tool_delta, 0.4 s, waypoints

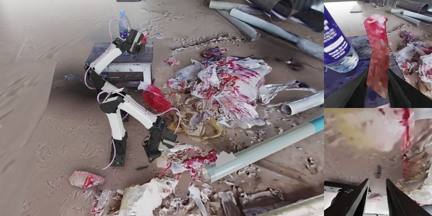R -73 1008 715, -23 97 -8, 35 0 -94, 35. L -149 689 1343, 18 48 86, 98 -1 -20, 34. Camera 1075, 0 67 74, 100 1 0

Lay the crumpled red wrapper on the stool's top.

R500500500500500500499 L497497500502500501489
